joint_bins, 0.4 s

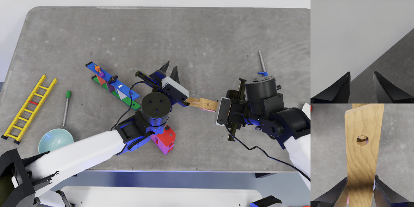R joints 20 69 63 -47 -11 -61, 293 -171 201, 46 36 -81, 89 -19 42, 26. L joints -56 93 63 26 -40 33, 372 -20 288, 96 -26 -10, -26 -77 -58, 25. Camera 13 15 839, 41 1 -91, 2 -100 0

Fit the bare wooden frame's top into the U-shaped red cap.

139 150 135 122 148 58 0 146 127 144 67 162 174 76
